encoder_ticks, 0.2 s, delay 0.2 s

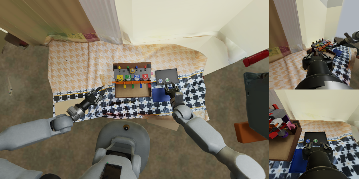R joints 8 33 -86 98 95 -4 26, 562 -248 38, 68 18 -71, 26 -97 0, 39. L joints -29 -10 119 -127 -64 -20 -24, 435 157 190, 78 -52 -35, -55 -83 0, 23. Camera 364 -40 1082, 10 2 -99, 18 -98 0
2134,2422,1065,3166,3125,2005,2339,39,1718,1934,3398,601,1318,1816,1777,23

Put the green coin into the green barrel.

2120,2451,1068,3137,3127,2018,2340,41,1718,1934,3398,601,1318,1816,1777,22
